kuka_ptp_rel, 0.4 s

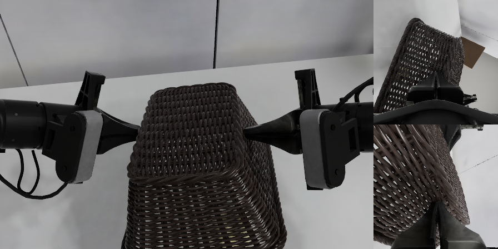R joints -1 93 -39 -87 -52 -9, 335 -141 188, 44 79 -43, 69 1 73, 0. L joints -16 114 -68 92 -52 13, 384 14 164, 17 -86 -48, 50 -35 79, 0. Camera 5 11 613, 64 -12 -76, -18 -98 0

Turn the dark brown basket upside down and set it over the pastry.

R: PTP_REL {A1 -2.94, A2 -5.95, A3 7.58, A4 -0.51, A5 -0.47, A6 -15.68}
L: PTP_REL {A1 -3.20, A2 -1.79, A3 3.57, A4 -0.66, A5 0.42, A6 16.03}
